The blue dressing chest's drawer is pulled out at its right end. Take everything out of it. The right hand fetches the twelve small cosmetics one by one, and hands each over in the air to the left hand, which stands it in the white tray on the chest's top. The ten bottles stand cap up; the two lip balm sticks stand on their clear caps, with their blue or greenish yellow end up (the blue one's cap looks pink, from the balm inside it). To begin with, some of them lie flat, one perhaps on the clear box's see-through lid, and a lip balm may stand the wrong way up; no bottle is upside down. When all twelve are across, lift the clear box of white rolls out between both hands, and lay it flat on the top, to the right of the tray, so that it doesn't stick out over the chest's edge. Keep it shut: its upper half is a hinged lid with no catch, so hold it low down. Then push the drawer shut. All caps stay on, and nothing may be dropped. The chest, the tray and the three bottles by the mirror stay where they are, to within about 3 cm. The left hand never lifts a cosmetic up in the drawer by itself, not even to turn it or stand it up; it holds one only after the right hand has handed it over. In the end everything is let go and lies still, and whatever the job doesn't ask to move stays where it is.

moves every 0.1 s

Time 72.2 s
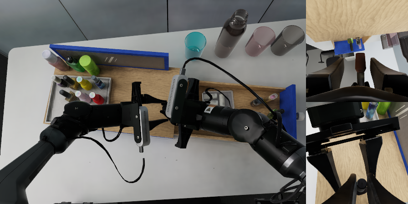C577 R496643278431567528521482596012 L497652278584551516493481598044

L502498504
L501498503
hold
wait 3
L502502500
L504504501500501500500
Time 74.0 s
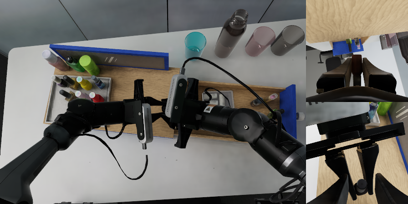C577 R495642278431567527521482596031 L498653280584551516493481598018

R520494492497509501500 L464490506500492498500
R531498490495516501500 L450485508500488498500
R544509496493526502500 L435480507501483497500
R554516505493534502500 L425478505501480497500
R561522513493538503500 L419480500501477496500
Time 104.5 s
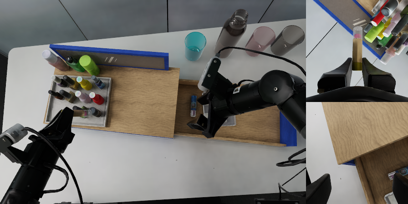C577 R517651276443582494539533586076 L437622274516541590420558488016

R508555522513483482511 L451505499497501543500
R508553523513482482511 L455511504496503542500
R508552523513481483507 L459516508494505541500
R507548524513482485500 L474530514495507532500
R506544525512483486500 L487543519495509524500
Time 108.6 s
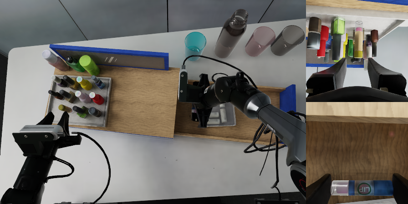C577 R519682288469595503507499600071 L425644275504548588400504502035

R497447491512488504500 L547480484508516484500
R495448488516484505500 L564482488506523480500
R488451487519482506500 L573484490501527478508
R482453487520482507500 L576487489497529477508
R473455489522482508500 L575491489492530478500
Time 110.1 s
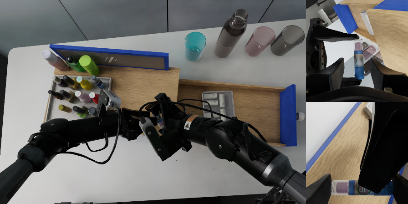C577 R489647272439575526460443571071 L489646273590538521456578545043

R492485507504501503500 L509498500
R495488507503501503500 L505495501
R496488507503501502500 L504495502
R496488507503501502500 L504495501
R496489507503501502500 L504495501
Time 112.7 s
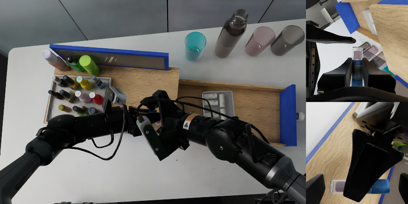C577 R488642273437572529463439570089 L492646275591536520459579545016

R522493504487515503500 L494498499502499501500
R535501509481522503493 L486492498505497501500
R545508513477527504493 L478486498508495502500
R552515513476529504482 L462479495514490504500
R555521511475530505485 L449475493519487506500
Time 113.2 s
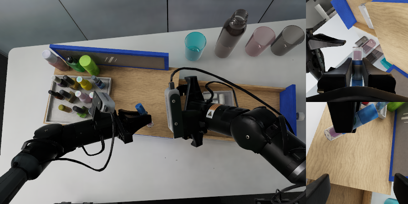C577 R501641278442575531490456589076 L486643273589536528454574549016

R554525508475531506478 L438476491523485509500
R552527506475531507485 L433479490524484511500
R549529505476531508480 L431486491523483514500
R547530504476531508486 L430492491522483516500
R544533503476532509480 L431497493520484518500
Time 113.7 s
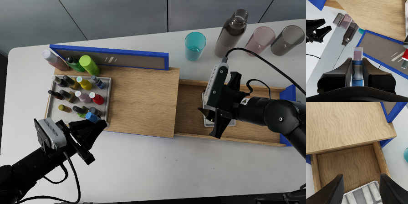C577 R525651284450581531539489591039 L454634270568536563428544553016

R541536502475532509486 L432501494518485519500
R539540500475533510481 L431505498515486519500
R537541499475533510487 L429508501513486520500
R536541498476533510477 L427513505511489520500
R536541499476533510483 L426518508508491520500
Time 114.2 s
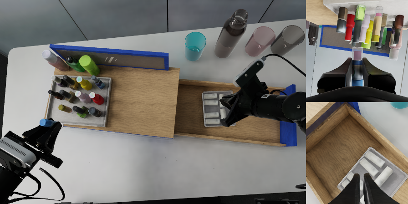C577 R541664287454584528575521562002 L423637270541537583409511540016

R536542500477534510500 L444523517505499516500
R536542500478534510500 L461526525502506512500
R533538500480530509500 L486530530500510507500
R531535501482527508500 L501534533498510504500
R522528501487518506500 L508529526498507502500
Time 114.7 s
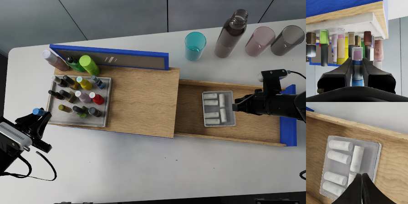C577 R555678288456586524590541517000 L413650280544542579412500548016

R514522502492512504500 L506522518499504501500
R507513502496506502500 L502511509
R503507501498502501500 L500504505
R502505500 L499500503
R501504500 L499499502
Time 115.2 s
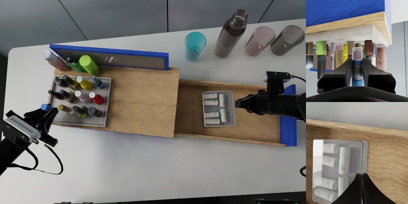C577 R557682289456587524590543508000 L414654283545543578414499551016

R501504500 L499499502
R501504500 L499499501
R501503500
hold
hold
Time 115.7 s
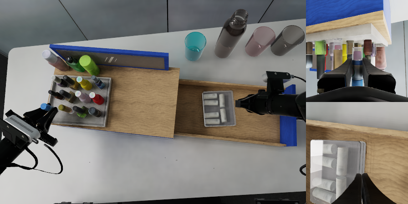C577 R557683289456587524590543508000 L414654283545543578414499551016

hold
hold
L499504501
L499509501
L499512501
L500512501501500500500
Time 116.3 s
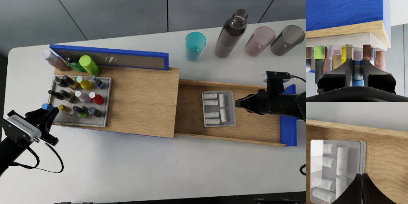C577 R557683289456587524590543508000 L413657283545543578413500550016

L501509500
L502506499
L503503498
L503502498
L503502498
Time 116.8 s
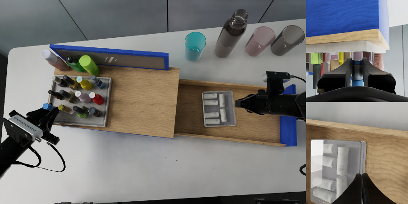C577 R557683289456587523590544508000 L413659284545543579413499550016

L503502497
L503502497500501499520
L503502497500501499520
L503501497500501499512
L502499498
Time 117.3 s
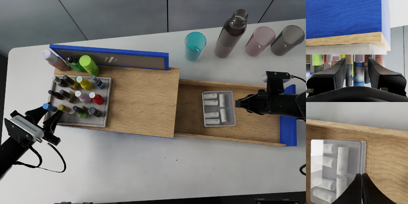C577 R557683289456587523590544508000 L413660284545543578413500550035

L499495495
L496493491
L489484479501499501500
L483475470502497501500
L488473466503494506500
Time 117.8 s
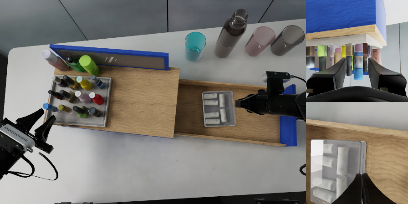C577 R557683289456587523590544508000 L409654277542542581412498547036

L496475467504492510500
L512477483507495519500
L522478499510500527500
L529477511512504531506
L530475517513505531506
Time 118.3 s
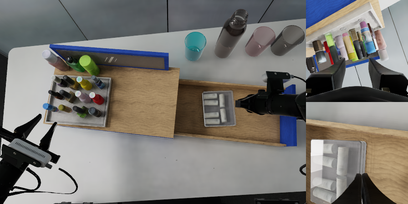C577 R557683289456587523590544508000 L418644273530542586418465546040

L533471518513505527500
L535469518514506525500
L537469517512505521500
L538469518510505518500
L539471519506504514506
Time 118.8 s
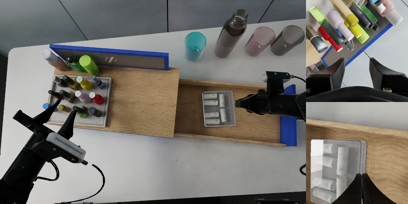C577 R557683289456587523590544508000 L436634280528539588441435547042

L542474519502504512506
L547482518497504511500
L551489517492504511500
L555501514486504511500
L557507512483503511500
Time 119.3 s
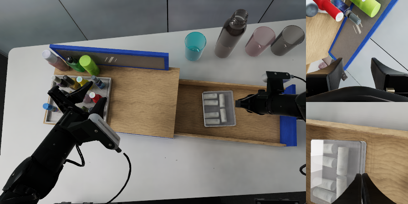C577 R557683289456587523590544508000 L458629288529550581457431558047

L559514509480503510508
L560517506478503510508
L560522502476504509500
L560525500476505509500
L560528497476507508500
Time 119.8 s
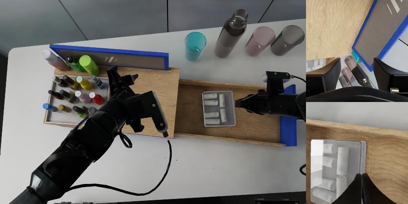C577 R557683289456587523590544508000 L483639292525576559470448580054

L560530496477507506500
L559532493477508505507
L558534492478509504507
L556536490478511502500
L555538488478512501500
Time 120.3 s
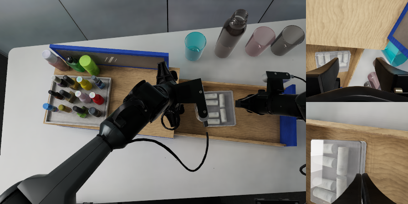C577 R557683289456587523590544508000 L507656292526592529483475595061

L552544486479512499500
L550548484481512498500
L539550484485510498500
L530549485489508498500
L518536490494505499500
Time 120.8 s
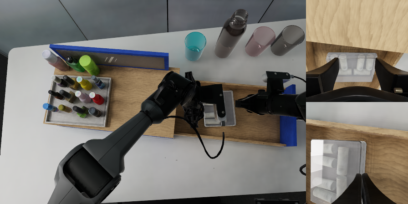C577 R557683289456587523590544508000 L523680287530595503495498600061

L511523495498503499500
L508507499
L507497501
L505494500
L504494499
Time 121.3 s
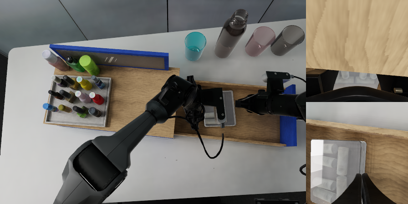C577 R557683289456587523590544508000 L524685287530595502496499600061

L504494498
L504494498
L504494499
L503495499
L502495500
L501496500
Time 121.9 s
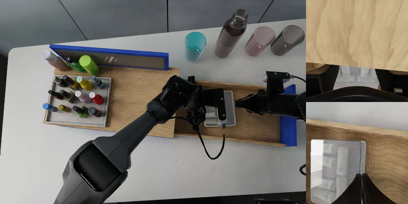C577 R557683289456587523590544508000 L525684286531595502497499600061

L501496501
L500497500
hold
hold
hold
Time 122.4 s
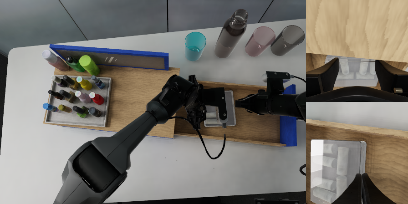C577 R557683289456587523590544508000 L525683287531595502497498600061

L499502499
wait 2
R501509500 L499511498499500500500
R502518499500501500500 L499520497498500500500
R502523500 L499528497
R502524500 L498532499
R501519496 L497528499499500502500
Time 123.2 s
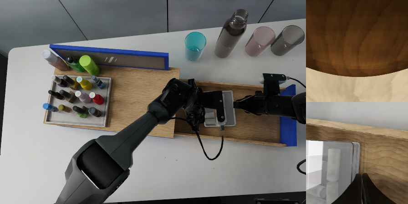C577 R557689290455586524589544509000 L525690285531595500497501600061

R501514494498502499500 L496522499
R502509494 L497514500
R501506494 L498509501
R499505494 L500508501
R497504495 L502508500
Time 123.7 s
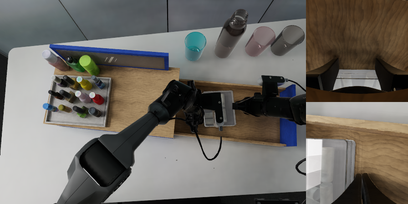C577 R558691289456587523590543508000 L525692285531595500498501600061

R494505494498501500500 L504508500
R493505493 L506509499499500501500
R488506490496499501500 L509509497
R485506487496498502500 L511510494499500500500
R485507485495498502500 L510509493
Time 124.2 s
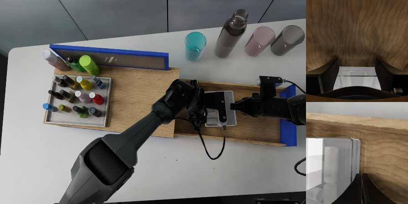C577 R556692289456587523590544507000 L527692285531595500498501600061

R483508483494497503500 L511509491499500499500
R483507483494497503500 L511510491
R483507484495497503500 L510510492
R483507484495497503500 L510510492
R483507484495497503500 L510510492
R483507484495497503500 L510510492
R483507484494497503500 L510510492
R483507484495497503500 L510510492
R483507484495497503500 L510510491
R482499488496497503500 L514496496502500497500
R481490492498497504500 L518482500504500495500
R480481492498497503500 L517473500504500495500
R479473493498497504500 L516463500504500494500
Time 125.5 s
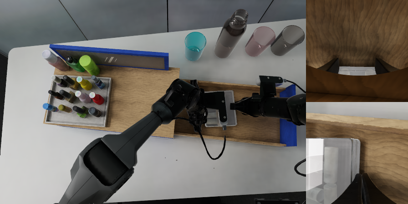C577 R556690288457587523590543507000 L527690285531595499497502600061

R475460494499497504500 L511449501505500494500
R470450496499497504500 L506440502505501493500
R463448496499497504500 L498441502504501494500
R460450495498498504500 L494447501504501495500
R456454494497498504500 L489454500503502496500
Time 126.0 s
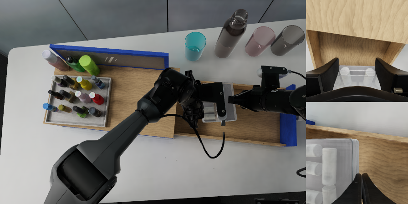C577 R550673291458587526591542507000 L521671287532595501495500600061

R453455494497498504500 L486458499503503496500
R450457494498499505500 L482461499503504496500
R447459494499500505500 L479464499503504496500
R444464494500501504500 L477471499502504496500
R443467495500501504500 L475476499502504496500
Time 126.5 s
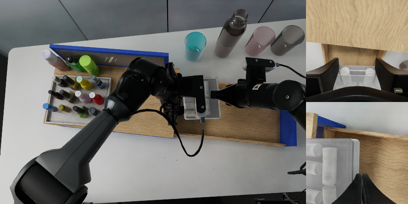C577 R535660290458587525590542506000 L506658287531595501498499600061

R440474495500502504500 L472484498502505496500
R438479495501503505500 L470490498502505496500
R436485495502505505500 L469497498501506496500
R436490496502505505500 L468501499501506496500
R436492498503506506500 L469503500501505496500
